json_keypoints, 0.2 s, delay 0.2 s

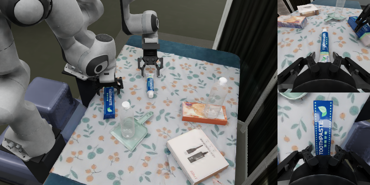R 182 89 31, -4 -1 -100, -90 -43 4, 85. L 338 290 26, 25 -66 -71, -94 -35 -1, 68. Camera 584 -611 903, -22 64 -74, 94 33 0
{"right": {"points": [186.5, 90.3, 150.7, 229.4, 111.3, 28.7, 134.7, 66.1, 32.8]}, "left": {"points": [308.2, 368.6, 111.6, 297.1, 274.6, 25.8, 379.4, 305.3, 26.4]}}

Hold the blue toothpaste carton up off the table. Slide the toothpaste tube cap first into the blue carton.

{"right": {"points": [187.4, 91.0, 148.8, 230.4, 111.6, 26.8, 135.7, 66.5, 30.9]}, "left": {"points": [308.1, 367.0, 108.8, 296.2, 272.8, 23.2, 378.7, 303.3, 23.3]}}
